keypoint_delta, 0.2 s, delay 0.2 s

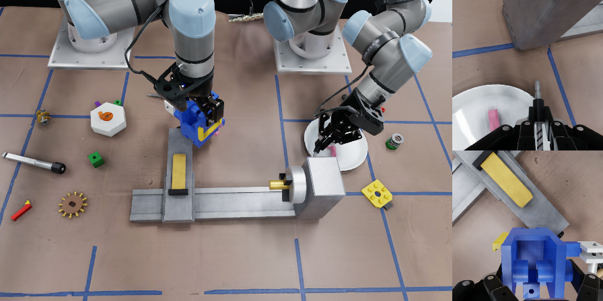R -36 652 469, 0 100 1, -76 0 65, 77. L 299 733 442, -43 86 -27, -89 -35 29, 15. Camera 792, 5 87 49, 100 -5 0

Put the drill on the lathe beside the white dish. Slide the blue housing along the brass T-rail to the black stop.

R484498494477500537524501463 L470509501515503488487488489
